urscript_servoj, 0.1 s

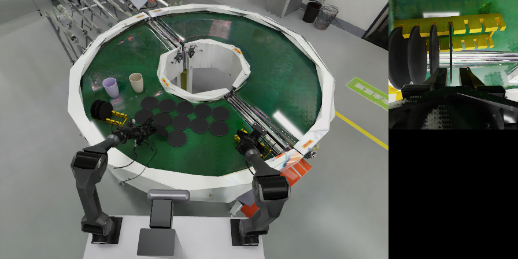R joints 4 97 -54 -57 32 95, 397 -361 123, 56 -41 -72, 68 73 11, 15. L joints -7 118 -70 -77 26 10, 478 150 75, 56 -49 -67, -49 45 -75, 4. Camera -147 -47 1011, 56 -2 -83, 1 -100 3
servoj([0.0704, 1.6940, -0.9488, -0.9877, 0.5642, 1.6645]) # right
rq_move(210) # right
servoj([-0.1270, 2.0549, -1.2215, -1.3489, 0.4513, 0.1822]) # left
rq_move(242) # left

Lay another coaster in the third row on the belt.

servoj([0.0527, 1.7131, -0.9460, -1.0292, 0.5323, 1.6985]) # right
rq_move(209) # right
servoj([-0.1296, 2.0588, -1.2187, -1.3700, 0.4328, 0.1927]) # left
rq_move(255) # left
